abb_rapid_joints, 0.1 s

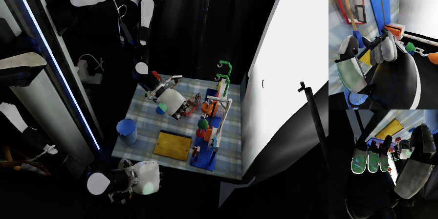R joints -56 -33 70 -54 38 37, 349 -300 112, -34 83 -45, -91 -18 36, 47, tips 49 114 70, 59 47 83, 27 85 -4, 45 78 -12, 57 81 -32. L joints 24 -88 54 89 49 2, 433 -3 51, 0 -3 -100, 82 -58 2, 9, tips 38 -90 70, 40 -59 75, 18 -76 6, 34 -76 -8, 48 -75 -21. Camera 505 -573 815, -13 59 -79, 98 21 0
T_ROB_R: MoveAbsJ [-56.2,-33.1,70.4,-54.3,38.4,37.2], vmax, fine, tool0;
T_ROB_R: g_MoveTo 47.5;
T_ROB_R: Set_thumb [48.6,113.8,70.1];
T_ROB_R: Set_index [59.1,47.5,82.5];
T_ROB_R: Set_middle [27.1,85.0,-4.5];
T_ROB_R: Set_ring [45.0,78.1,-12.2];
T_ROB_R: Set_little [56.7,80.6,-31.7];
T_ROB_L: MoveAbsJ [24.0,-88.0,53.5,89.1,49.2,2.4], vmax, fine, tool0;
T_ROB_L: g_MoveTo 8.6;
T_ROB_L: Set_thumb [37.9,-90.0,70.0];
T_ROB_L: Set_index [39.6,-58.7,75.4];
T_ROB_L: Set_middle [18.4,-76.1,5.5];
T_ROB_L: Set_ring [33.7,-75.6,-7.8];
T_ROB_L: Set_little [48.5,-75.3,-21.1];

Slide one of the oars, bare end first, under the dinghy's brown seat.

T_ROB_R: g_MoveTo 52.6;
T_ROB_R: Set_thumb [48.6,113.6,70.1];
T_ROB_R: Set_index [59.1,48.0,82.4];
T_ROB_R: Set_ring [45.0,78.1,-12.1];
T_ROB_L: MoveAbsJ [24.4,-87.8,54.0,89.7,48.4,2.6], vmax, fine, tool0;
T_ROB_L: g_MoveTo 0.0;
T_ROB_L: Set_thumb [37.9,-90.1,70.0];
